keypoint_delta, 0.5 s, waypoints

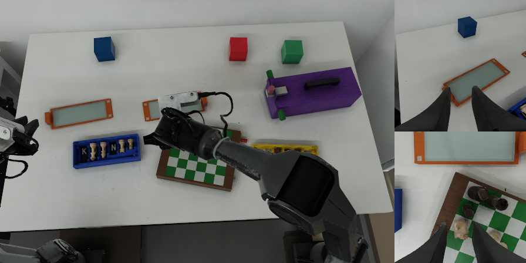R -58 782 291, -4 96 26, 99 0 17, 28. L -414 737 314, 30 49 82, 94 0 -35, 23. Camera 853, 0 93 37, 100 0 0

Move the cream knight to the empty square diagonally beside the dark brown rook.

R501501499498500497507500498 L502499500501502498492501501
